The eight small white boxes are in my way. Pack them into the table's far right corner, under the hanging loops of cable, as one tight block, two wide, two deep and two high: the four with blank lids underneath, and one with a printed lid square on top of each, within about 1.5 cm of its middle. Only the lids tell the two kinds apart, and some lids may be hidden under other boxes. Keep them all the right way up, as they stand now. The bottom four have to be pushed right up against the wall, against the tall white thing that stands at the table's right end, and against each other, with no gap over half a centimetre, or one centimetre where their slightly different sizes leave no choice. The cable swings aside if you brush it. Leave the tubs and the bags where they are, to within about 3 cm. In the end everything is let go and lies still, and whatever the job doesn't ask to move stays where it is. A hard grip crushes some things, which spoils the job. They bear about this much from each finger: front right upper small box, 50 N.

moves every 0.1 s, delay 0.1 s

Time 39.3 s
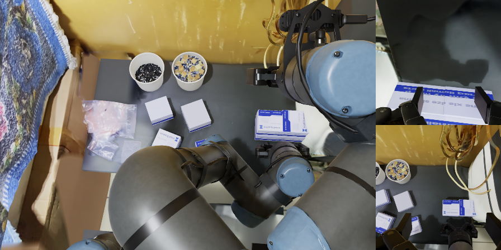C571 R544652320503589546600498497087 L562754315510588547401510503062

L501500513
L502500513
L502500514
L503499518
L502500517
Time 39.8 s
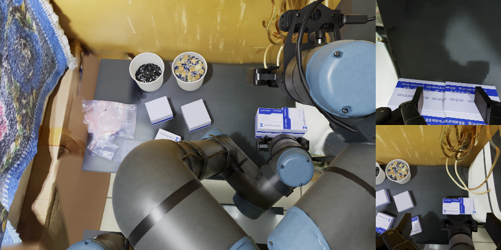C571 R544652320503589546600498497087 L563754321510588547401510503063

L503500518
L502500513
L502499514
L502500514
L503500518
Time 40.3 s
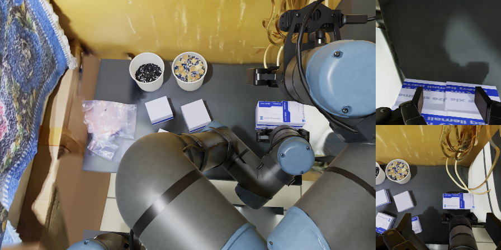C571 R544652320503589546600498497087 L564754327510588547401510503063

L503500517
L503499518
L502500513
L501500513
L501500514
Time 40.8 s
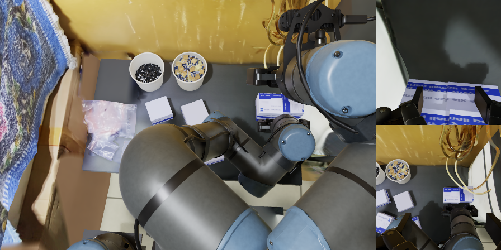C571 R544652320503589546600498497087 L565754334510588547401510503063

L501499518
L501500518
L501500518
L501500513
L501499513
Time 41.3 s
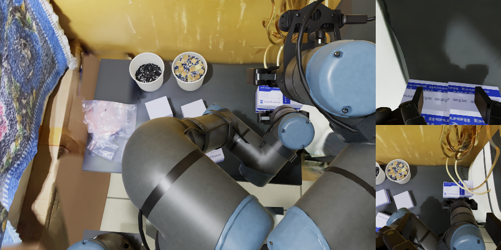C571 R544652320503589546600498497087 L565754341510588547401510503063

L501500514
L502500518
L502500517
L501500518
L500500514
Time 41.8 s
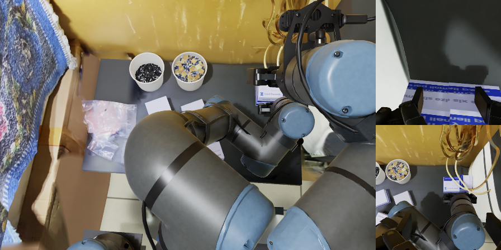C571 R544652320503589546600498497087 L566754347510588547401510503063

L500500508
L500499503
L500499498
L499498493
L496489483
L493479477
